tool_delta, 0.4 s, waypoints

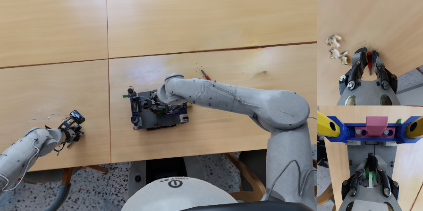R -50 782 156, -47 88 -10, -17 2 99, 14. L -423 894 41, 17 97 19, 78 -1 -63, 14. Camera 909, 0 98 21, 100 0 0

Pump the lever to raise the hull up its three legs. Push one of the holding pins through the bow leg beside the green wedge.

R510503473499501499486 L500500500500500500486
